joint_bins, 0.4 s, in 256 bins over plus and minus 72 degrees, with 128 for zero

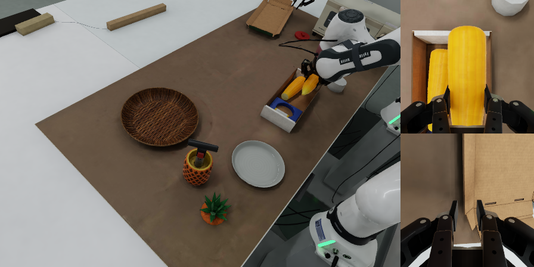R joints -38 53 24 -62 -7 127 -125, 784 -639 53, 26 14 -95, 92 26 29, 28. L joints -29 0 -18 -137 -26 147 60, 378 -14 91, 3 -31 -95, -100 -9 0, 45. Camera 237 973 761, 33 -52 -79, -74 -66 13

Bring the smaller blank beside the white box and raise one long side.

128 128 128 128 128 128 128 83 128 133 127 126 126 135 131 18
